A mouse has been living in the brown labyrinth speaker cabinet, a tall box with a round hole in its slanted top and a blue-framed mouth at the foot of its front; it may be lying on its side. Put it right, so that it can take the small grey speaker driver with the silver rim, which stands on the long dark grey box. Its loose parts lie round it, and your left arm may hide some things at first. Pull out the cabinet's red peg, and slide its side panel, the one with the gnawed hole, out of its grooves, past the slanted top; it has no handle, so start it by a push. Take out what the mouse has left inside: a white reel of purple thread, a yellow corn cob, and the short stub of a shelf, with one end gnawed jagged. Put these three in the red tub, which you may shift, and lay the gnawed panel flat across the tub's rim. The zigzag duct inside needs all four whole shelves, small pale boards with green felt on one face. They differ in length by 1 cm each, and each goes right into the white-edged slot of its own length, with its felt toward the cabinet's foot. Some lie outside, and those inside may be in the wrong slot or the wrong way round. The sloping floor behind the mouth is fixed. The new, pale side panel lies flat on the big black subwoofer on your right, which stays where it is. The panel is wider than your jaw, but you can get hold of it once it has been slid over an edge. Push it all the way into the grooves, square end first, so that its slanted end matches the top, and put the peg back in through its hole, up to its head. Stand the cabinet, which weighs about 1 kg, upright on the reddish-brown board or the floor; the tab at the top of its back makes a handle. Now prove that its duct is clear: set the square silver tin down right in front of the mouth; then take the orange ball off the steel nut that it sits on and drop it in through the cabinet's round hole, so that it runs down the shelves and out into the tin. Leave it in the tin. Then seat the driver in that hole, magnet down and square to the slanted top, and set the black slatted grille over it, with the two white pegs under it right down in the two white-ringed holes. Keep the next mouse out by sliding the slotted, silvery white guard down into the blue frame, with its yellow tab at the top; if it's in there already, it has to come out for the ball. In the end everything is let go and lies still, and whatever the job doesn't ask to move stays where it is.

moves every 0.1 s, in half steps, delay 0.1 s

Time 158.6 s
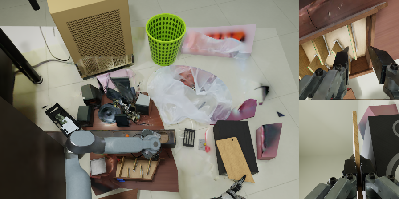C561 R636841309567499574500600502005e570777193 L497839333500600500591500459027e419720319

R449502517498462498496
R447504515498462498496
R449502513500462498496
R451506510500462498496
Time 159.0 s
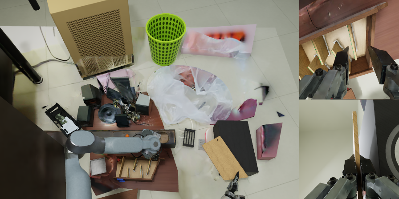C561 R626841313544498590500600502005e579772191 L497839333500600500591500459027e419720319

R451508510498462498496
R441510511498464498496
R431510514500464498496
R455510508500478500496
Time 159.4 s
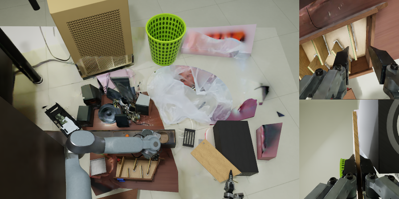C561 R613842316519498598500600502005e586769192 L497839333500600500591500459027e419720319

R459508510500480500496
R439510511500472498496
R447510511500476498496
R449512511500478500496e503508516
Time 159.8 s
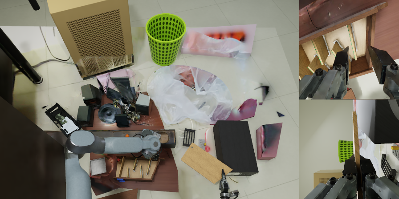C561 R603844318504498600501600502005e589770196 L497839333500600500591500459027e419720319

R437514510500472500496e502510522
R449512509500478500496
R451512508500478498496
R437512510502472498496
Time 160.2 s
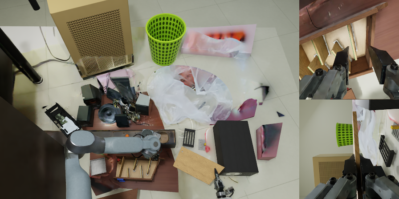C561 R592847319486498599501600502005e590771200 L497839333500600500591500459027e419720319

R449512509502476500496
R451516510500476500496
R447518509500474498496
R449514511500478498496
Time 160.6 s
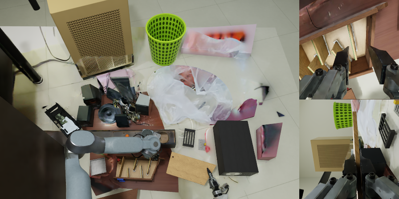C561 R580849321468497595500600503005e591773206 L497839333500600500591500459027e419720319

R461514508500482500496
R468514505500484500496
R474516506500488498496
R478512504500492500496e487512517
